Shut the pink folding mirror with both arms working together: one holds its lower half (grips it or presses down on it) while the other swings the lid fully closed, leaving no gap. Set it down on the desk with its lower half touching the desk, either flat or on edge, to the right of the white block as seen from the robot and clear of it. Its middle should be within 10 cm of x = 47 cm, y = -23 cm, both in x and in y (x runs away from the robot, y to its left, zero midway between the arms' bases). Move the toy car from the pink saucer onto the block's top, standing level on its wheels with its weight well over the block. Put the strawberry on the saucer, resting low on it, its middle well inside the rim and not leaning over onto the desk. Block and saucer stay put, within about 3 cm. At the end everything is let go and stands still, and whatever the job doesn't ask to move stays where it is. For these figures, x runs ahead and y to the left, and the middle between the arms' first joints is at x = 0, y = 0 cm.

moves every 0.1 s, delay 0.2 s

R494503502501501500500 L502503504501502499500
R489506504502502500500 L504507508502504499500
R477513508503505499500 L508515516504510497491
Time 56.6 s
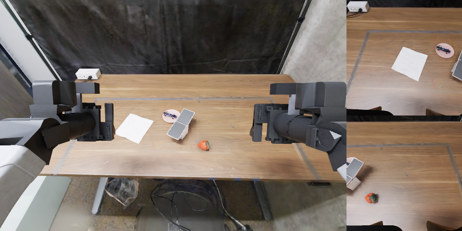C546 R566602326503566575600500496073 L441601331502566575600501496074

R467522510504508499500 L512526522504514496491
R456531513505512498500 L517540531505520495489
R452536518507516498500 L522546539507525494492
R448540524509520497500 L526549545509529493487
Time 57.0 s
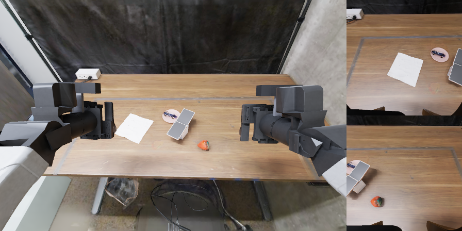C546 R557604328504562578600499496073 L443603335510562578599499489061

R447542527511522497500 L528546548512532492493
R447540528513524497500 L530543551515534491484
R447537528515524498500 L532542552518535491493
R446533528516524498500 L532542550518536491484
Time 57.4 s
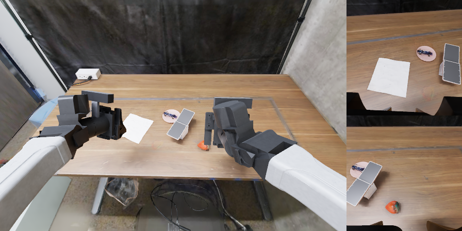C546 R535616334514557581599495486073 L449619348534556576593492465039

R443526530518524500500 L532541547518536491495
R443521530519522500500 L530534546519535491485
R446522527518521500500 L528526547521533490500
R458523519514519498500 L525519541520530491490
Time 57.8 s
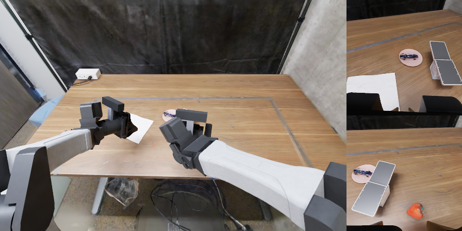C546 R514630343530548583595493470073 L458638363562544565576487436017

R468524513510517497500 L522518533517527492500
R484521505506513495500 L517516521512522494500
R494518501504510494500 L514515513509517495500
R501515497502508494500 L510514505505513496496
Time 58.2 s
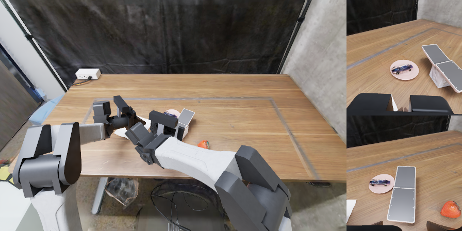C546 R495636351541536584589502455073 L464645378581528552555494417003

R502514497501506494500 L508515502503510497500
R502513496499504494500 L506514499501507498500
R504513494498502494500 L504513497499505498500
R505513494498502494500 L503513496498503499500
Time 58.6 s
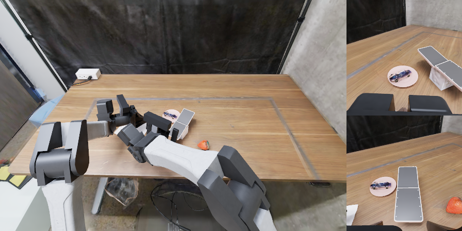C546 R492637353547533582586504449073 L467647382587521544545499411000

R505513494498501494500 L503512496498503499500
R504513495498501495500 L502514496498502499500
R503513495498501495500 L502514496497502499500
R502512496498500496500 L502513497497501499500
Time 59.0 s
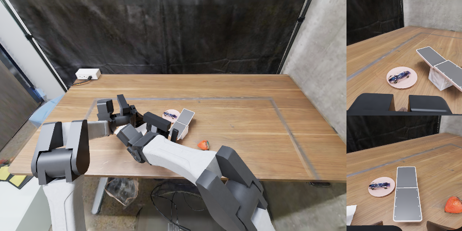C546 R493637353548532581585503448073 L467646382588520543544500410000

R501508497499500497500 L501509497
R501502499 L501503499
hold
hold
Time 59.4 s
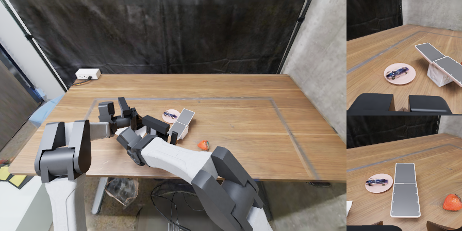C546 R493640351550532581585499448073 L468650381589521541543497410000

hold
R503503504
R505506508
R509510515
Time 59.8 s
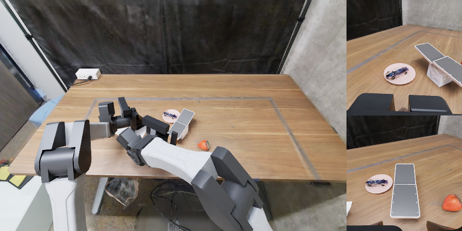C546 R493640351550531581585499448073 L468650381589520541543497410000

R512512521
R514512524
R513511524
R506509519
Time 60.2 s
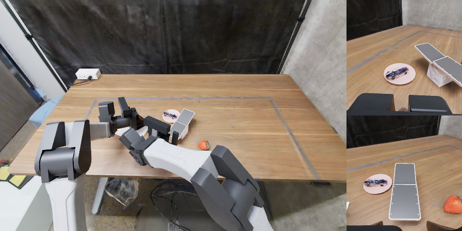C546 R495642354550530581585498448073 L468650381589520541543497410000

R500510514499498502500
R498510508498498502500
R497509505498498502500
R496507504498498502500
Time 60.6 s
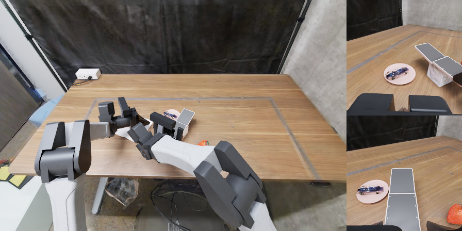C546 R499643359552529580584498446073 L468650381589520541543497410000

R497505504498498502500
R497505504498498502500
R497505504498498502500
R497504504
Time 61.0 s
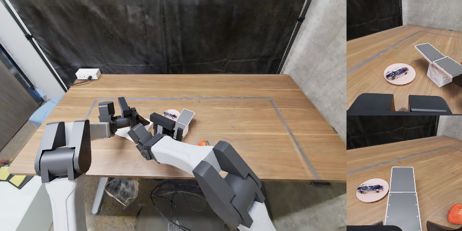C546 R499644359552529580584498447073 L468650381589520541543497410000

R499502503
R500500503
R499498502
R499497501
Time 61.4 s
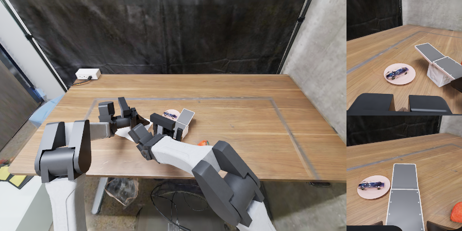C546 R498646360550532581585497448073 L468650381589520541543497410000

R499497501
R499497500
R499498500
hold
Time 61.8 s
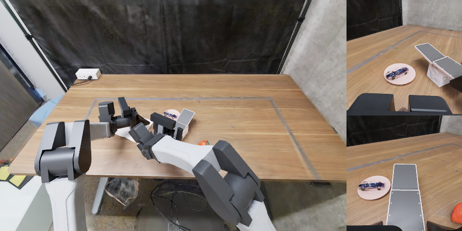C546 R498646360550532581585498448073 L468650381589520541543497410000

hold
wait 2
R500499499500500500478
R500499499500500500478
R500499500500500500490
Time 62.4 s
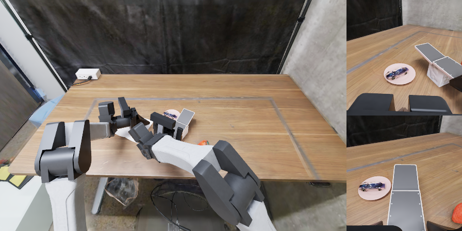C546 R498646360550532581585498448068 L468650381589520541543497410000

R501499500500500500493
R501499500500500500493
R501499499500500500493
R500491499
R501484499
R502480499500498500490
R502476499501496500490
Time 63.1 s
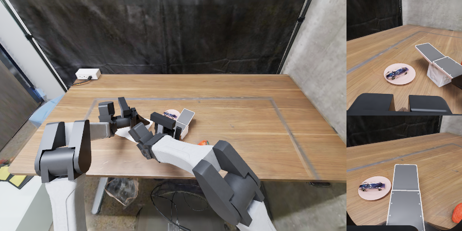C546 R498646360550532581585498448059 L468650381589520541543497410000

R503474499501491501490
R504472499502487502490
R505469501503482503490
R504466505505478505504
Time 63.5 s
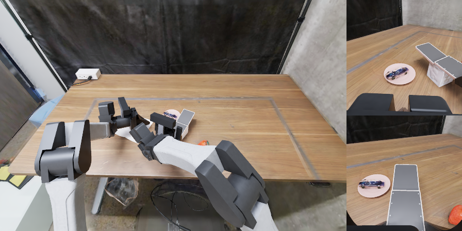C546 R499645358547533582588494452059 L468650381589520541543497410000

R504468507505473505500 L506501501
R502469508506468506490 L513501502
R500474509506465506490 L525503505
R498478508506464505490 L538505507
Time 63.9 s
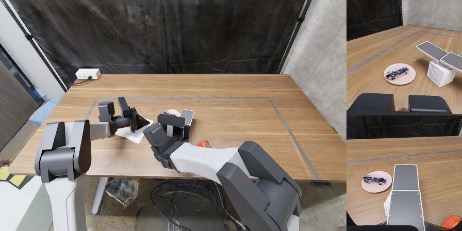C546 R504643356529536588595493471059 L468650381589520541543497410000

R494484508507467505504 L547507508
R492488506507471504500 L548510509
R490493504507476504490 L545513512
R491496503507480504490 L540514515
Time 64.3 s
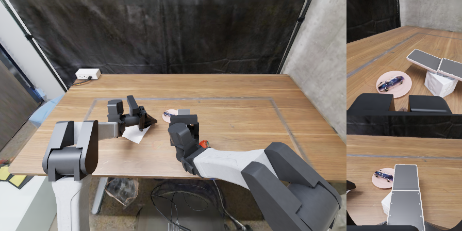C546 R509644358502538592600496500059 L479649382589520540541499409000

R493496501506485503490 L532513515
R494498500505489502504 L527511513
R496497500504493502500 L518510510
R497497500503496501500 L513510509
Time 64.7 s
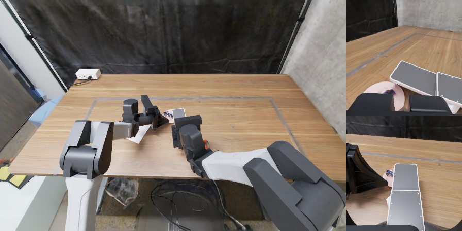C546 R508645359485535592599499517058 L492651384589520540541498409000

R500498500502498501490 L507510507
R502499500 L504510506
R502499500 L503510504
R503499500502499500504 L503510503
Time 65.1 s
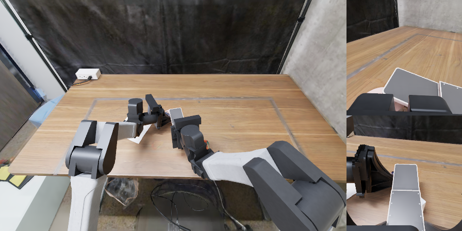C546 R506645359480534592598500521059 L496651386589520541542498409000

R503499500 L504510503
R502499500 L504510503
R500498500501500500490 L503509502
R499498500 L503506500
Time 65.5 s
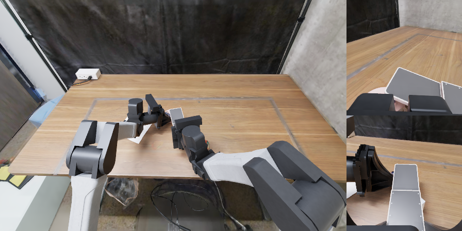C546 R507645359480533592598499522059 L496651386588520542543498410000

L502502500
R500499499500500500504
L500498501
hold
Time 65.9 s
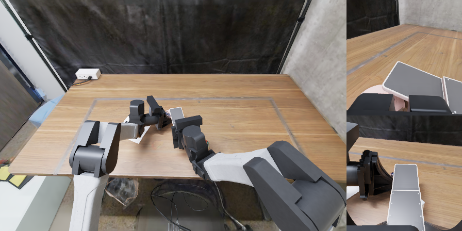C546 R507644359480532592598499522058 L497654386589521541543497410000

R500500500499500500490
hold
R500499500500500500504 L499493501
L499486503
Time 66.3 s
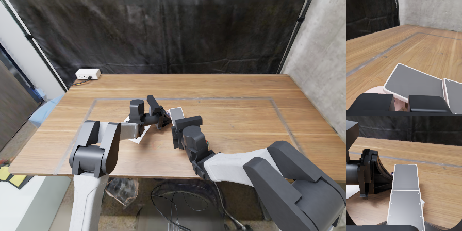C546 R507645359480532592598499522059 L497653386589521541543498410000

L499475504
L498465504
L499458497499503500500
L500450492500505500500
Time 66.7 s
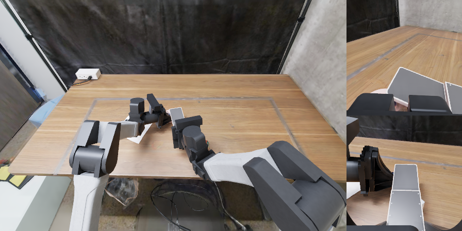C546 R507645359480532592598499522059 L497651388589521542543498410000

L503444484501508500500
L506441478503511500500
L508445470504514499500
L511451464504515499500
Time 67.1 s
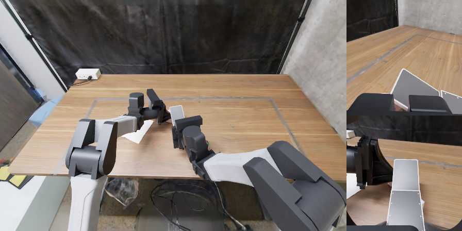C546 R507645359480532592598499522059 L497645387589523539541495409000

R499500499497500500500 L513463458503516499500
R499500499495500499500 L514475452502516499500
R499500500493500499507 L514491450500516499500
R499497501492500498500 L513501452499514499500
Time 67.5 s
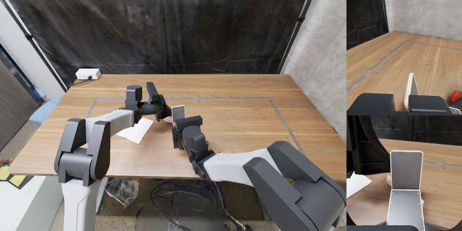C546 R507645359480533592598499521059 L499634380593521530531498405000

R499498500491500499514 L509509463499511499500
R500498500491500499500 L506513472499508499500
R500499499493500500495 L504514481501505499500
R501499499495501500484 L502515488503504499500
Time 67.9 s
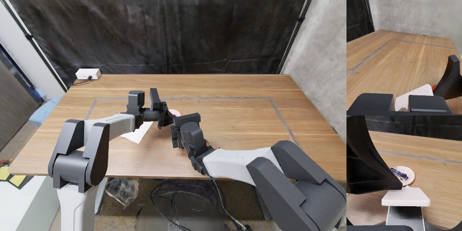C546 R507645359481540590598498522069 L502637369596522520521496402000

R502498500497501501500 L501518490503503499500
R502497500 L501523490502503499500
R501497500 L500527489
R501497500 L499531489
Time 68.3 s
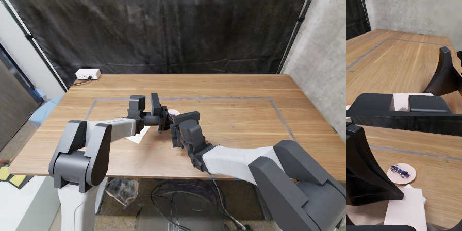C546 R506645359480543588597498523061 L503640367596521518519498402000

R500497500 L498533489497501501500
R499497501 L497535489495500502500
R499497501 L496535489493499503500
R498497501 L496535488491498503500
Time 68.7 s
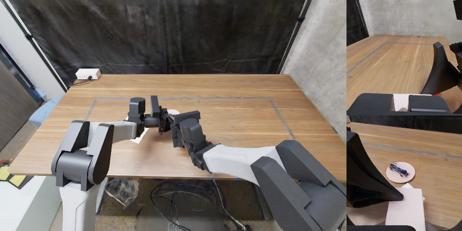C546 R507646358481545587598498522061 L504641367597516516516504401000

R498497501 L496535488491498504500
R498498501 L495535488490498504500
R498497501 L495535488490498504500
R498497501 L495535489490498504500
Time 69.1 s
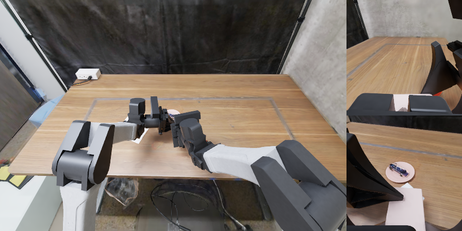C546 R507646358481546587598499522061 L504641367598515516515506401000

R499497501 L495535488489498504500
R499497502 L496534489489498504500
R499497502 L495534489489498504500
R499498501 L495534489489498504500
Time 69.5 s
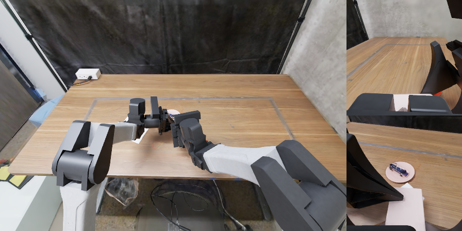C546 R507646358481546587598499522061 L504641367598515516515507401000

R499498501 L495534489488498504500
R499498501 L496534488488497504500
R499498502 L495534489488497504500
R499498502 L495534489488497504500
R499498501 L495534489488497504500
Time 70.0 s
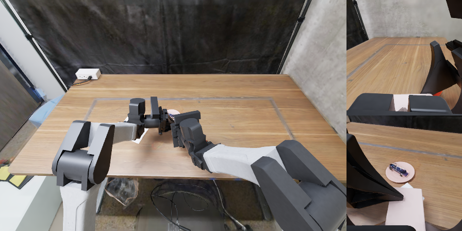C546 R507646358481546587598499522061 L504641367598515516515508401000

R499498501 L495534489488497504500
R499498501 L495534489488497504500
R500498501 L495534489487497504500
R500498501 L495534489487497504500
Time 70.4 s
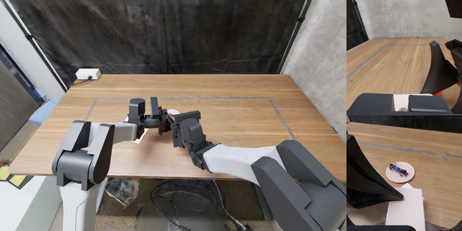C546 R507646358481546587598499521061 L504641367598515516515508401000

R499498501 L495534489487497504500
R499498501 L495534489487497504500
R499498501 L495534489487497504500
R500498501 L495534489487497504500
R500498501 L495534489487497504500
R500498501 L495534489487497504500
R499498501501500500492 L494527490487496503500
R499498501501500500492 L493520490487495503500
R500498501501500500492 L490503492488493502500
R501498502 L488486494488491501500
R500498501 L484478494488490501500
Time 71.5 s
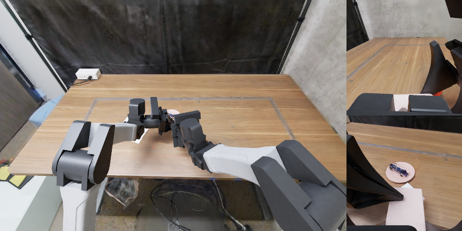C546 R507645358481545587598499522060 L504641367598515516515508402000

R501499501 L483470494490490501500
R502492501 L477470492493490504500
R504486500 L470471491495489507500
R507477498 L460476487495487511500
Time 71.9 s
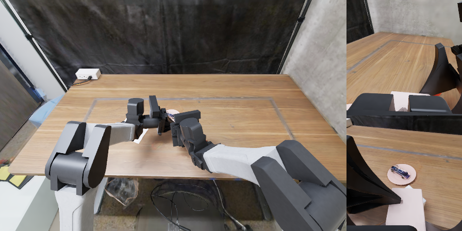C546 R506644359480543588598501522060 L502639366595519523524498403000

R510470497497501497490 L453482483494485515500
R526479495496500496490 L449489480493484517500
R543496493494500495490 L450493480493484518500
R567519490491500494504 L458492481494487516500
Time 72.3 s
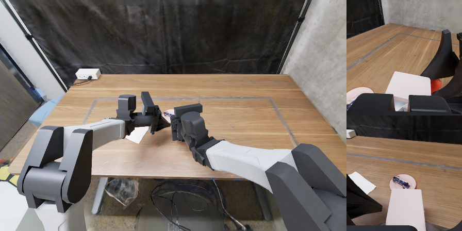C546 R506632360479538590598503522059 L492634363589531533536496407000

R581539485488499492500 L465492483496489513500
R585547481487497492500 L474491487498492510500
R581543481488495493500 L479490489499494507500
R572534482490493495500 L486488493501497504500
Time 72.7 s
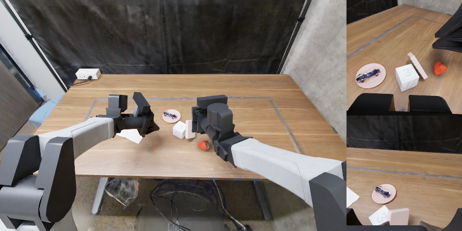C546 R528626362484535592599503516052 L481635359579546541548495413000

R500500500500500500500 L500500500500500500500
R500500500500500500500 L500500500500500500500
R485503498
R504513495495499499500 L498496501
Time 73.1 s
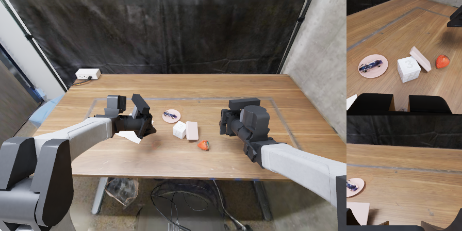C546 R549628361489536593599501511053 L478637357575551541551495414000

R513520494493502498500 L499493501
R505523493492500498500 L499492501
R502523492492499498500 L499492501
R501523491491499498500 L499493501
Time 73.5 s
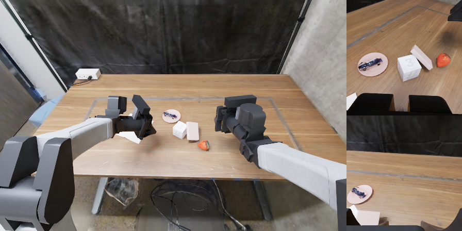C546 R547624363487531594599501513053 L478638357575552541551494414000

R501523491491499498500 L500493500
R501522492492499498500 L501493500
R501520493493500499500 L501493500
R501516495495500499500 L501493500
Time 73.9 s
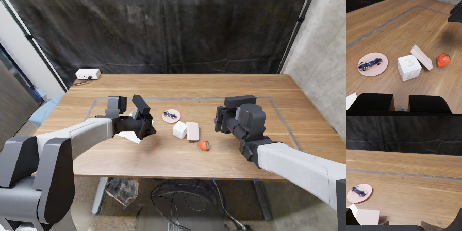C546 R547625362487533594599501513053 L478638357575552541551494414000

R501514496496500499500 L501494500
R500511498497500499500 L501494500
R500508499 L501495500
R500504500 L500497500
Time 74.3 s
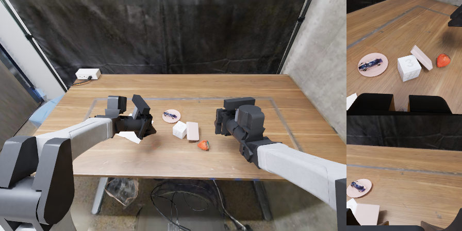C546 R547628361488537592599501513053 L478638358575552541551494414000

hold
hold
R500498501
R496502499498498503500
